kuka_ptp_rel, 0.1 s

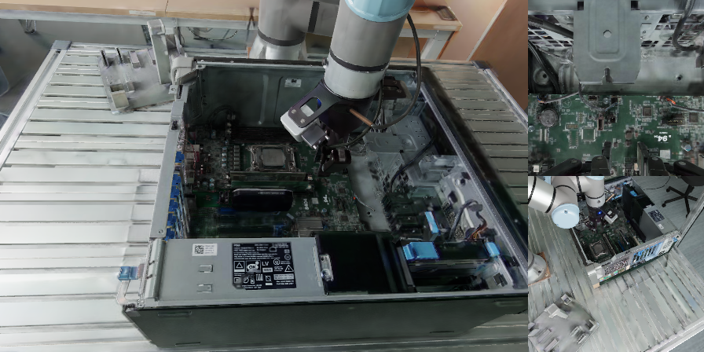R joints 76 -93 136 -134 -89 78, 382 42 59, 0 0 -100, 100 -1 0, 26. Camera 753 -122 494, -62 10 -78, 6 99 8

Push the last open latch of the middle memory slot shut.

PTP_REL {A1 0.00, A2 0.23, A3 0.13, A4 -0.36, A5 0.00, A6 0.00}
